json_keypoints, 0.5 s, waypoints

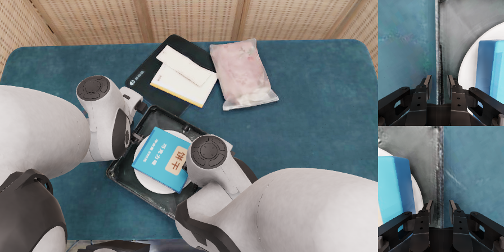R 294 -4 44, -1 0 -100, -40 -91 0, 26. L 404 245 46, 0 0 -100, -40 -92 0, 26. Camera 167 6 847, 35 6 -94, 12 -99 -2
{"right": {"points": [295.4, -3.9, 164.1, 303.8, 17.2, 44.0, 285.2, -24.7, 44.1]}, "left": {"points": [403.6, 244.6, 166.5, 394.4, 224.1, 46.4, 412.7, 265.8, 46.5]}}

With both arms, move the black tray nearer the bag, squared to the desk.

{"right": {"points": [295.6, -3.8, 164.1, 303.2, 16.0, 44.0, 285.8, -23.4, 44.2]}, "left": {"points": [402.1, 243.9, 165.7, 392.7, 224.8, 45.6, 410.0, 264.2, 45.7]}}
